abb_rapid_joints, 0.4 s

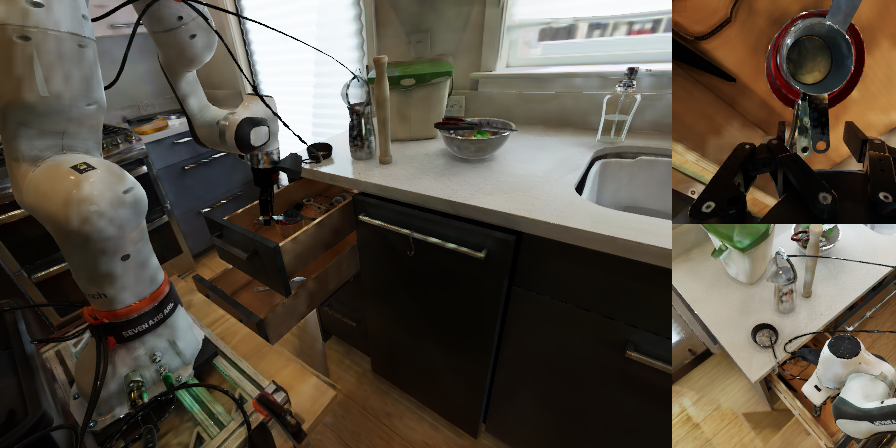R joints 5 14 17 -142 9 152 -122, 412 192 -93, -12 10 -99, -71 -71 1, 56. Camera -64 -567 365, 61 61 -51, 65 -75 -13
MoveAbsJ [4.8,14.1,17.1,-142.0,8.5,152.2,-121.6], vmax, fine, tool0;
g_MoveTo 55.9;

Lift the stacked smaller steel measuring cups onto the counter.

MoveAbsJ [5.0,14.6,16.8,-142.2,7.6,154.1,-121.7], vmax, fine, tool0;
g_MoveTo 2.8;
